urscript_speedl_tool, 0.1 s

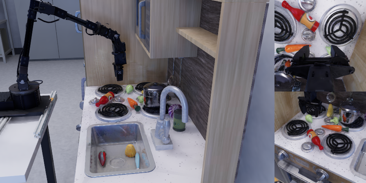R -78 357 1008, 6 100 2, -20 0 98, 53. Camera 457, 0 39 92, 100 0 0

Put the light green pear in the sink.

speedl(in_tool([-0.026, 0.024, 0.037, 0.03, 0.01, -0.02]), a=5)
rq_move(0)
